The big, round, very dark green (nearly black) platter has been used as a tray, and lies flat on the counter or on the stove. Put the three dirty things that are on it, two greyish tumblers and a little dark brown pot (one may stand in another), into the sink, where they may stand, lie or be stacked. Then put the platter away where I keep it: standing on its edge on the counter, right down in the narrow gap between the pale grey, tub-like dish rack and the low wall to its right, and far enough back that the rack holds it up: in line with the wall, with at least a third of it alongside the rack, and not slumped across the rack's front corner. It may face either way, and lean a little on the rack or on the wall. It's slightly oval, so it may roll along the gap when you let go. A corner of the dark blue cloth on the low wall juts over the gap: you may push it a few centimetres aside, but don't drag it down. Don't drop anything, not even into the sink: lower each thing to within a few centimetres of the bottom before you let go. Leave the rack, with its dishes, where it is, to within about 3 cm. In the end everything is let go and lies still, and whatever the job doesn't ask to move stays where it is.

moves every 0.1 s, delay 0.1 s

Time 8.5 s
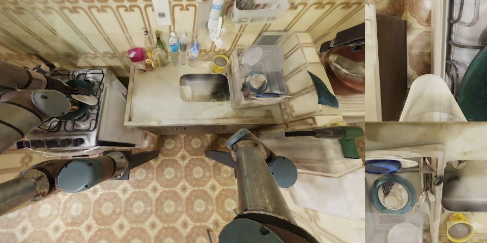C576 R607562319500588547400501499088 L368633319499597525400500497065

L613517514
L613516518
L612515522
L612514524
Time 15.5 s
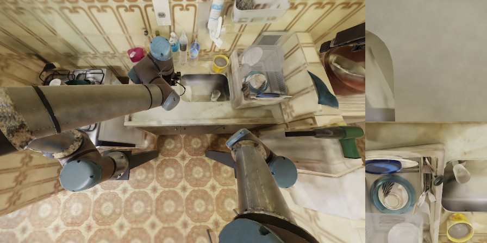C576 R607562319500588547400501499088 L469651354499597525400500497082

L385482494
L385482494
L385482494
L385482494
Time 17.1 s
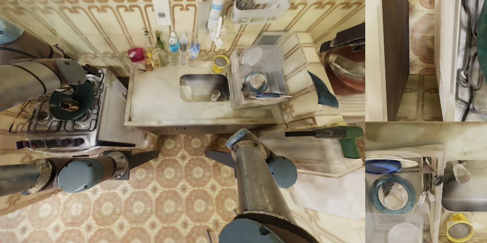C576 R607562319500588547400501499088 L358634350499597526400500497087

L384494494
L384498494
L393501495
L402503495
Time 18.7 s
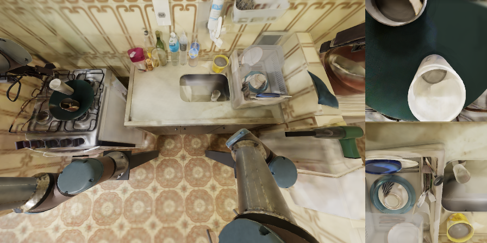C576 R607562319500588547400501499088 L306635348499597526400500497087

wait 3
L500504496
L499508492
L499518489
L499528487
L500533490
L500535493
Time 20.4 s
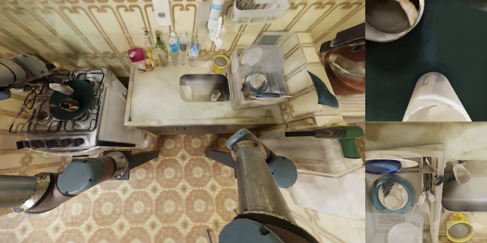C576 R607562319500588547400501499088 L306647345499596526400500497082

L501502499499500500460
L501502499499500500460
L501502499499500500460
L501502499499500500460
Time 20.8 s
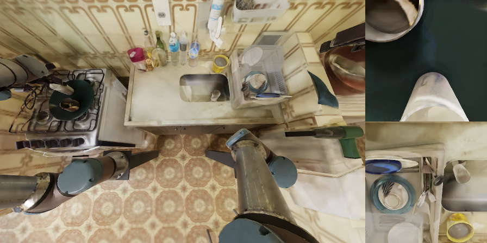C576 R607562319500588547400501499088 L306647345499596526400500497063

L501502499
L501502499
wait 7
L501495500
L501488499
L510476500
L518464501
L540464503
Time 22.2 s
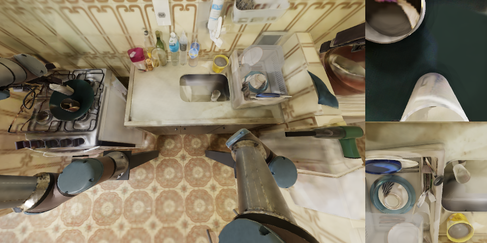C576 R607562319500588547400501499088 L307645344499597525400500497063

L561471504
L582480503
L597487503
L605491503
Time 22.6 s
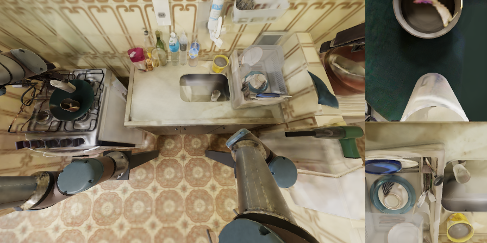C576 R607562319500588547400501499088 L319639345499597525400500497063

L610493503
L612495503
L614496503
L614498503
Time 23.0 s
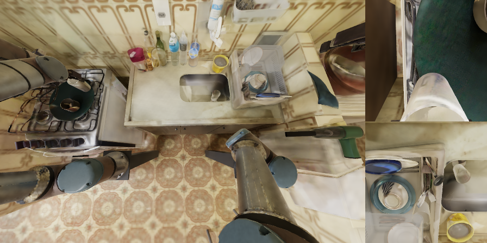C576 R607562319500588547400501499088 L346637345499597525400500497063

L614499503
L614502504
L614503504
L614506505
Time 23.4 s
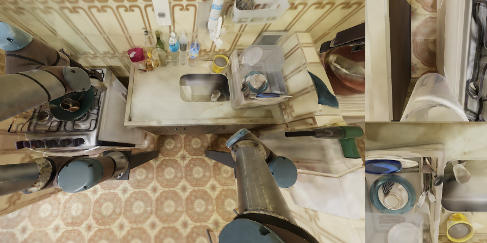C576 R607562319500588547400501499088 L376638346499597525400500497063

L615508505
L615510505
L615511506
L615513505
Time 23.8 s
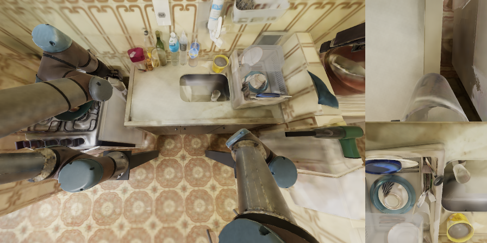C576 R607562319500588547400501499088 L404640348499597525400499497063

L615513506
L615512507
L615512507
L615513507
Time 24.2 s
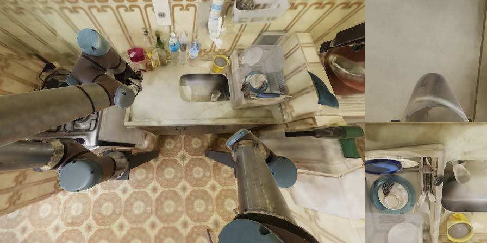C576 R607562319500588547400501499088 L428643349499597525400499497063

L615513506
L616513506
L616513506
L616513506
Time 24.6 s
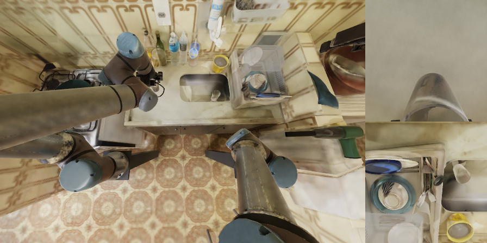C576 R607562319500588547400501499088 L455647351499597525400499497063

L616514506
L615514506
L615514506
L615514506
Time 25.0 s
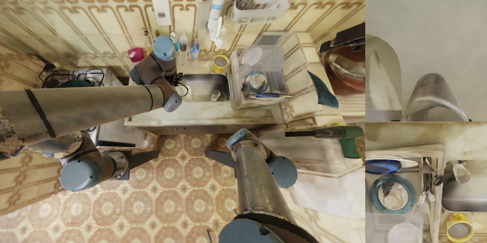C576 R607562319500588547400501499088 L486651352499597525400499497063

L616513506
L616513506
L616512507
L608518507
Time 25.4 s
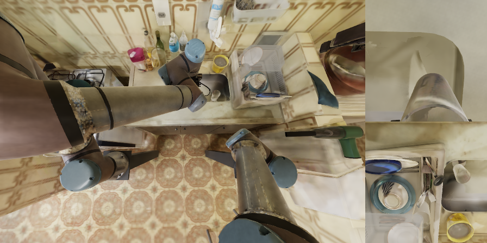C576 R607562319500588547400501499088 L510654354499597525400499497063

L600523506
L580542505
L562559504
L541578502
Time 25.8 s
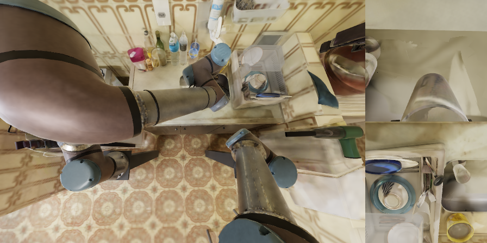C576 R607562319500588547400501499088 L536662356498597525400499497063

L525592501
L514591501
L507587500
L504573500
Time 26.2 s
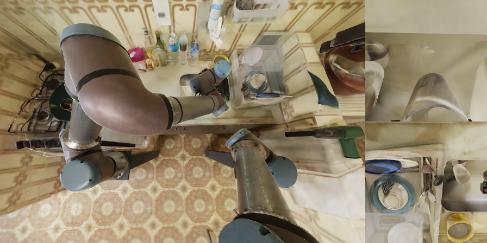C576 R607562319500588547400501499088 L541680356498597525400499497063

L503561500
L502546500
L502534500
L502523500
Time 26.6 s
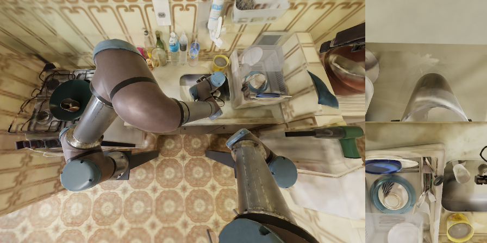C576 R607562319500588547400501499088 L542696356498597525400499497063

L502515500
L502508500501500499519
L502504500501500499519
L502501500501500499519
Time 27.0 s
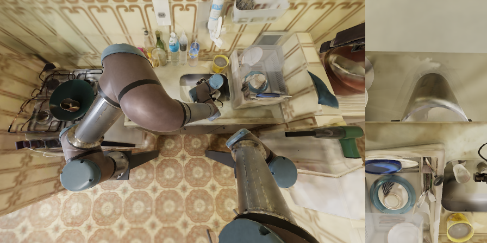C576 R607562319500588547400501499088 L542701356499597526400499497063

L502501500500500499519
L501501500500500500518
hold
hold
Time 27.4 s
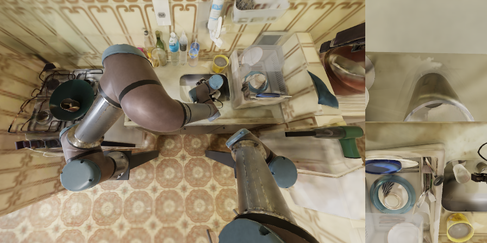C576 R607562319500588547400501499088 L542701356499597526400500497082

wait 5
L500492500
L500485500
L500464500
L501443500
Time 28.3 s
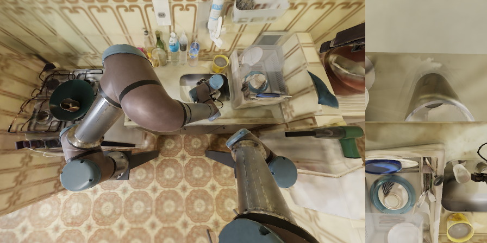C576 R607562319500588547400501499088 L542700356499597526400499497082

L498422499
L495407499
L480408497
L466413494499500499500
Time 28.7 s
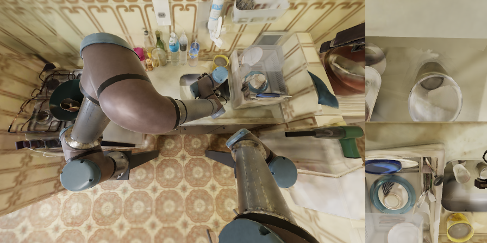C576 R607562319500588547400501499088 L542681356499597526400499497082

L440432490498500499500
L420449487497500500500
L404464484496500500493
L394473483496500500493
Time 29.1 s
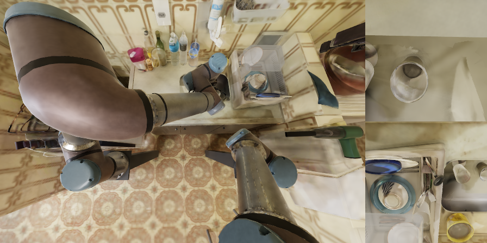C576 R607562319500588547400501499088 L527665353499597524400500498082

L389479482496500500490
L386482481496500499490
L385484481496500499491
L385484480496500499494
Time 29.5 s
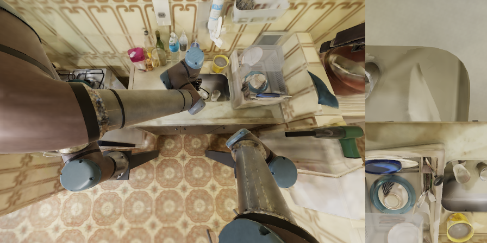C576 R607562319500588547400501499088 L504661350499598521400499498073

L385485480496500499492
L385485480496500500494
L384485480496500500493
L384485480496500500494
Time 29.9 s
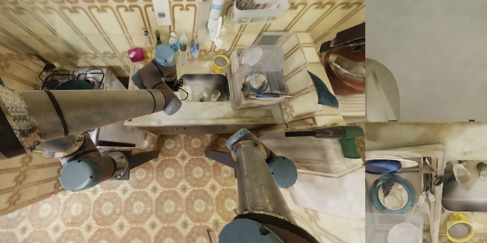C576 R607562319500588547400501499088 L473657345499599517400500498066

L384485480496500500493
L385485479496500499494
L385486479496500500493
L385486479496500500494
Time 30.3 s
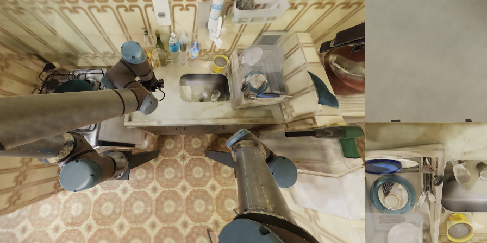C576 R607562319500588547400501499088 L445653340499599513400500498061

L385486479496500500493
L385486479496500500494
L385486478496500499493
L385486478496500499494
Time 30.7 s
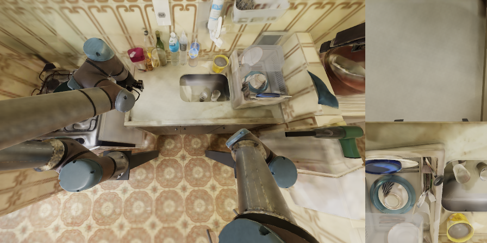C576 R607562319500588547400501499088 L417650336499600510400500498055

L385486478496500499493
L385485478496500500494
L385485478496500500493
L385485478496500500494
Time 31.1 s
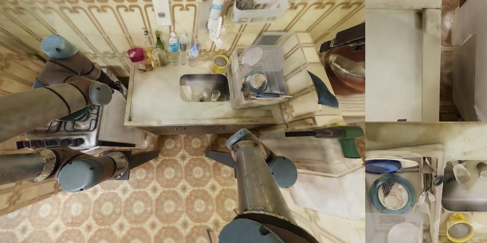C576 R607562319500588547400501499088 L390647331500600506400500498049

L385485479496500500493
L385485479496500500494
L385488479496500500493
L385491479497500500494
